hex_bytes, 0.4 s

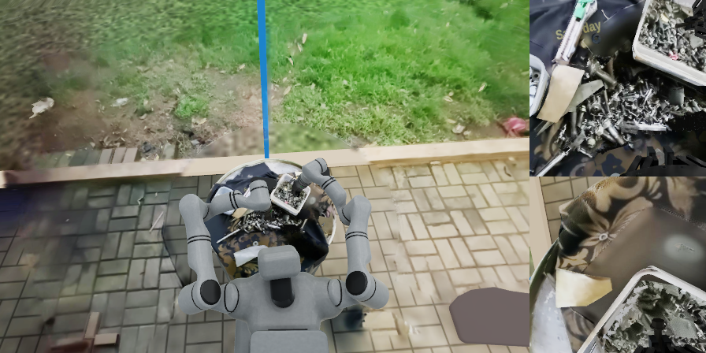R 119 1153 689, -18 95 26, -2 26 -97, 8. L -4 1075 506, 7 98 18, 98 -4 -18, 14. Camera 1204, -1 83 56, 100 2 0

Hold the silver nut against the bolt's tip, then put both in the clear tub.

804800804800800800FFF800800800800800800FFF
